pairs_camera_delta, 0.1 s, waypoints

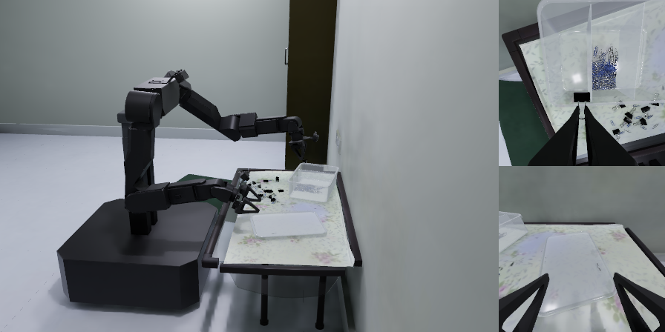R 31 150 1700, 92 38 3, -10 33 -94, 99. L 253 -42 2138, 22 95 23, -38 30 -87, 9. Camera 828, 0 -94 -34

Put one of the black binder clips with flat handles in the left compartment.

R: position x=-1 y=+3 z=+1 | L: position x=+24 y=+9 z=+10 rotation rx=+1.0 ry=-1.7 rz=+1.0 grip=-6
